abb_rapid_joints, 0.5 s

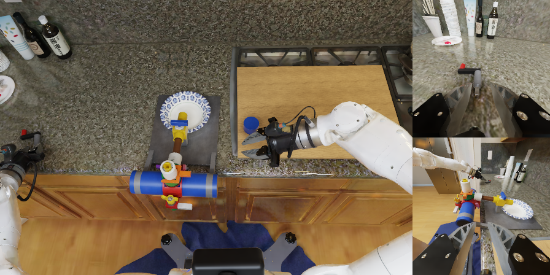R joints 60 -47 -76 -101 101 -13 56, 410 -61 203, 6 86 -50, 100 -7 1, 23. L joints 85 -6 -72 -57 -83 17 -22, 529 701 43, 85 13 -51, 18 -98 5, 38. Camera -12 0 1031, 49 6 -87, 0 -100 -7
T_ROB_R: MoveAbsJ [60.0,-47.0,-76.5,-101.3,100.5,-13.3,55.8], vmax, fine, tool0;
T_ROB_R: g_MoveTo 23.1;
T_ROB_L: MoveAbsJ [84.7,-5.6,-72.5,-57.3,-82.6,16.8,-22.3], vmax, fine, tool0;
T_ROB_L: g_MoveTo 38.2;

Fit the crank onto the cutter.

T_ROB_R: g_MoveTo 23.2;
T_ROB_L: MoveAbsJ [79.7,-8.7,-72.4,-54.4,-78.3,19.0,-23.3], vmax, fine, tool0;
T_ROB_L: g_MoveTo 38.7;
